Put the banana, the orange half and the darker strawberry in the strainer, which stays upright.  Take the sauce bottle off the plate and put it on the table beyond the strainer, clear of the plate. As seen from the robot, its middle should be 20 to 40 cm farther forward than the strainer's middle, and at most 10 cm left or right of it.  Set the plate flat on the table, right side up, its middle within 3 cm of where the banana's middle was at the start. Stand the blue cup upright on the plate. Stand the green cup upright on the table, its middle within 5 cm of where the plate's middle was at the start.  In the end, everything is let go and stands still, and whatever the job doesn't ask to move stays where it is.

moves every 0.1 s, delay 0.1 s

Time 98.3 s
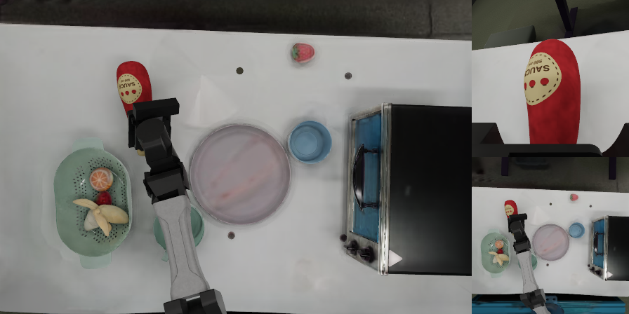C588 R448743278457561567589540522044

R488524505499490500490
R491525501499492500490
R493524500499492500490
R493523502500493500490
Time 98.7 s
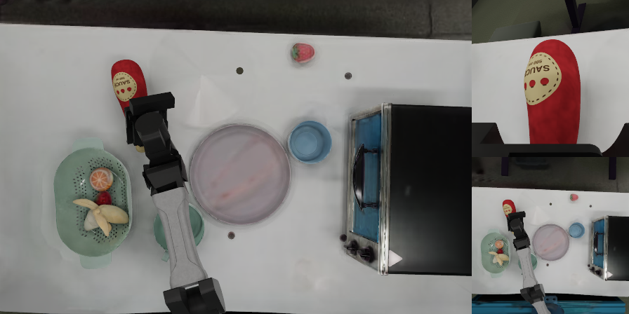C588 R446747279454561564588540525044

R493523503500494500490
R494522503500494500490
R494520504500494500490
R493519504501494500490
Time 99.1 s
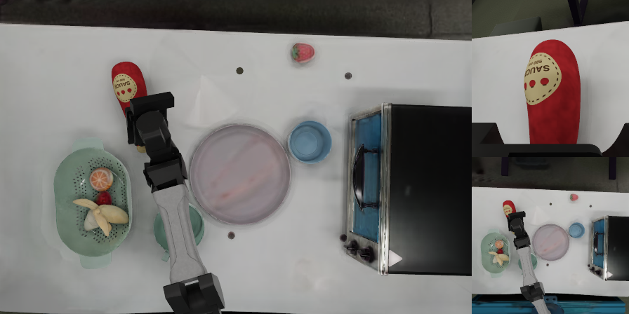C588 R445751279453562563588540526044

R494518503501494500490
R495517501500495499490
R495515501500495500490
R495513501500495500490
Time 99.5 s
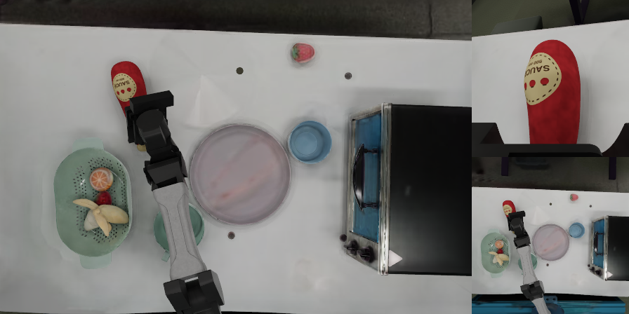C588 R445753280452562563588540527044

R496512500500495500490
R496513500500495500490
R497513499500496500490
R498510499
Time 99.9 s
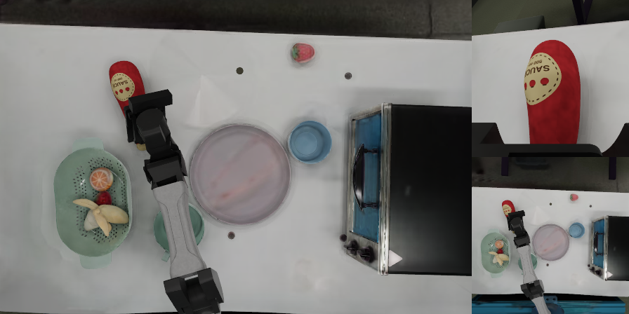C588 R444755280451561562587540529044

R499504500
R500504500
R500504500
R501504500
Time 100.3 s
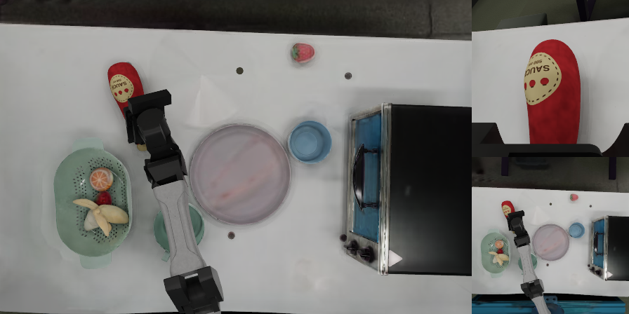C588 R443755280449561561586540531044

R501503500
R501503500
R501503500
R501503500
R501503500
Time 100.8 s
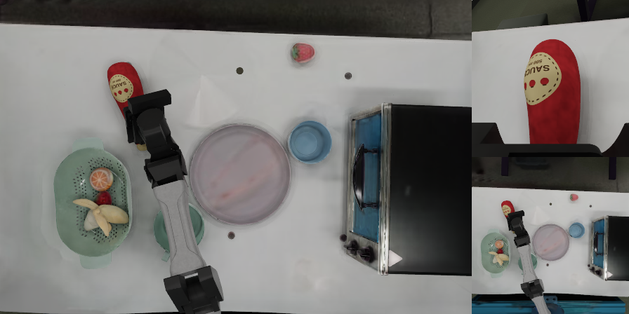C588 R443755280449561561586540532044

R502502499
R502503499
R502503499
R501503499
R501502499
R501502499
R501502499
R501502499
R501502499
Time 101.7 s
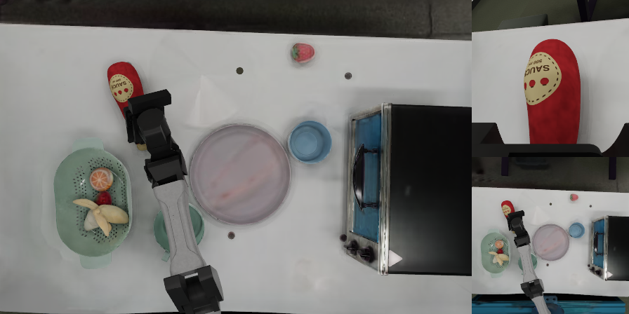C588 R443755280449560561586540532044

R502501499499501499532
R502501499499500499532
R501501499499500499530
R501501499499500499510
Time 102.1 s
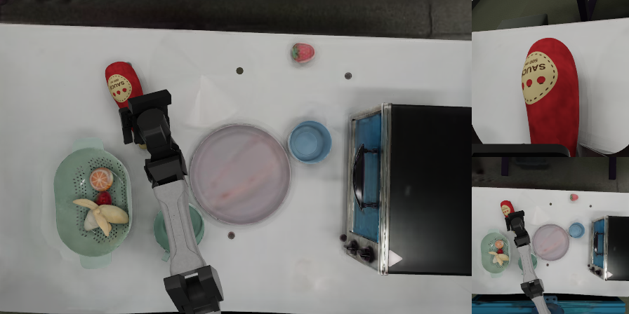C588 R443755280449560561586540532076

hold
hold
hold
R505489499499500499500
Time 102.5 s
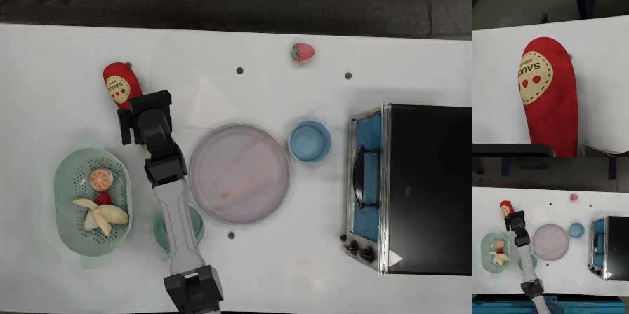C588 R443756280449561561586540531075

R509481497498500499500
R512468498500501499500
R514455501502501499500
R524440503505504499500
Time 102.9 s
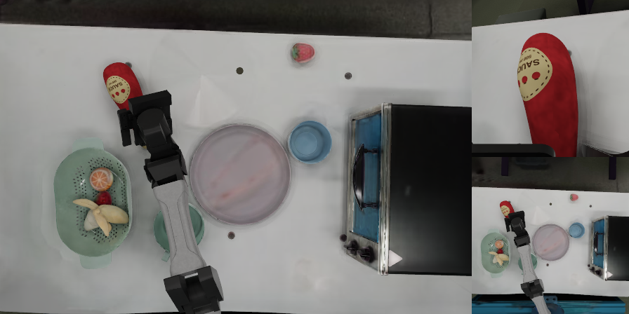C588 R444756278450564558586540530075

R535425505508507498500
R530426508511506499470
R521433510512504500470
R523447507510504498484
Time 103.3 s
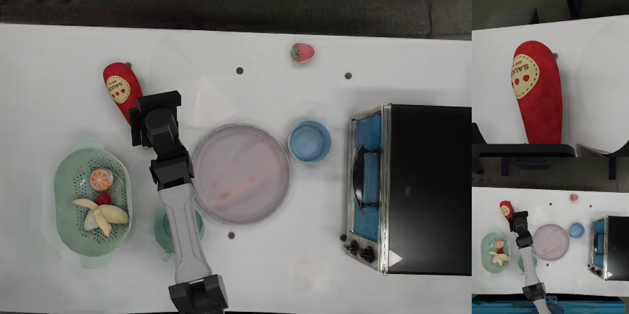C588 R452746278455565562589538525039

R530463500506506496506
R540472497504508494500
R549470498505510493500
R552461502507511493500
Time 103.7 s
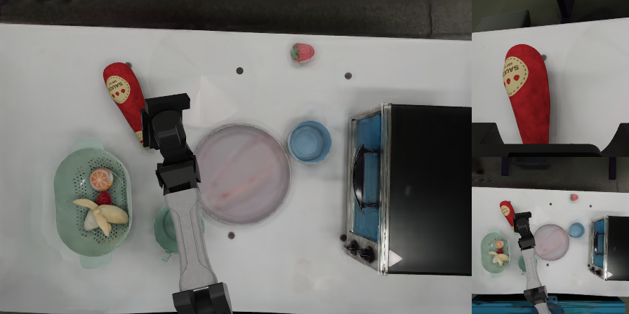C588 R460748275462570560592535518044

R551454503509511493500
R548450503510511493500
R546452501509510493500
R546455501509510493500
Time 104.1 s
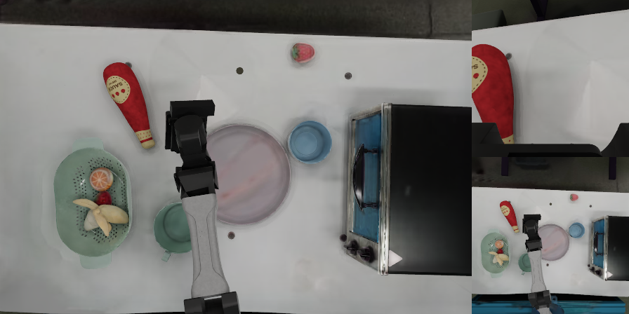C588 R475746273475573563596527507044

R547460500508510492500
R549463498507511492500
R549464497507511492500
R549463497507511492500
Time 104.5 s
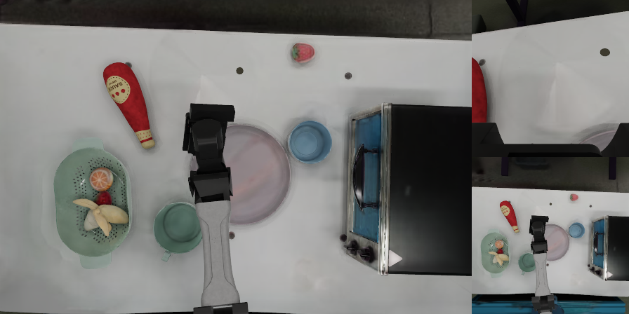C588 R489745271487575565598520496044

R548462497507511492500
R548462497507510491500
R548463495506510491500
R549465494505510491500
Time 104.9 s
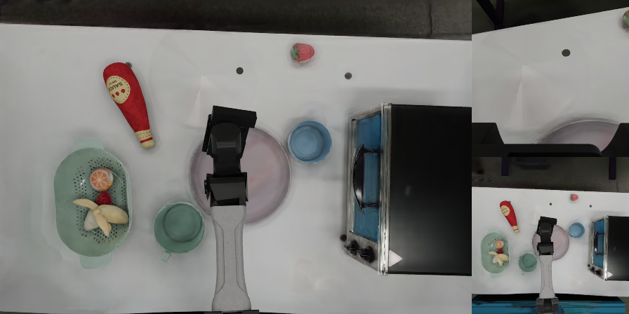C588 R502744270500576565598512485044

R549466493505511491500
R549467493505511491500
R549468492505511491500
R549468493505511491500
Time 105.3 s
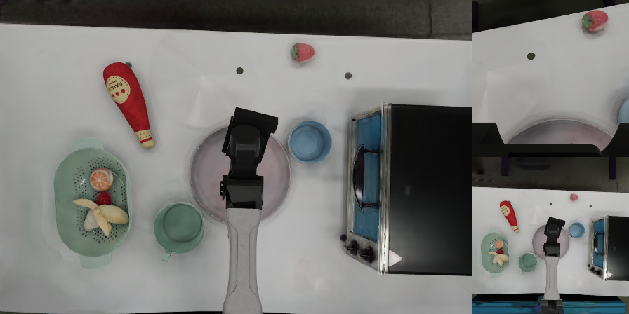C588 R516744268513577563596504474044

R548467493505510491500
R535466496505507493500
R531467496505506493500
R528468498506506494500
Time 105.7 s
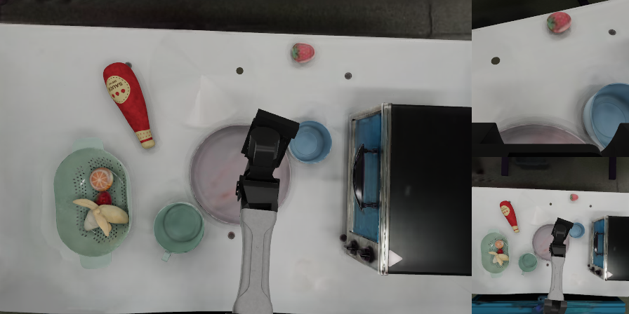C588 R528744265524577559594498465044

R527468500506506494500
R523468501506504495500
R522470502506504495500
R519472504507503496500
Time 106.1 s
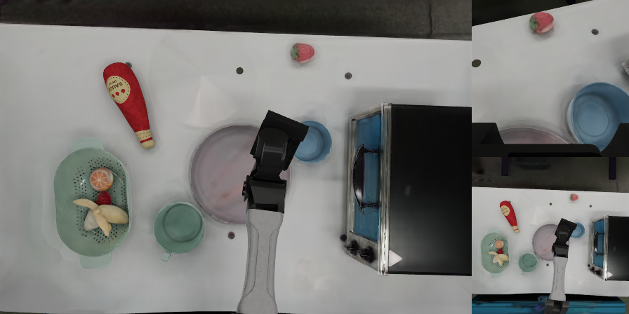C588 R533744264530576557592494460044

R517473506507503496500
R517474507507503496500
R517475507507503496500
R517476508507502496500
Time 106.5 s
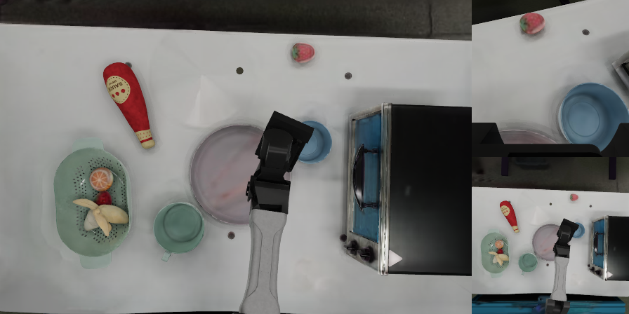C588 R536744263533576556590492458044

R517477509507502496500
R515478510507502497500
R512478510507501497500
R509478511507501498500
